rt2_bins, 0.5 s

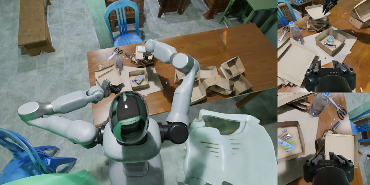R 723 -108 171, 42 15 -89, 91 -6 42, 18. L 430 102 176, 55 -40 -74, -59 -81 0, 41. Camera -172 -22 1254, 46 -2 -89, -4 -100 0

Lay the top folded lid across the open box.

0 130 127 122 128 128 128 211 128 128 128 128 128 128 150
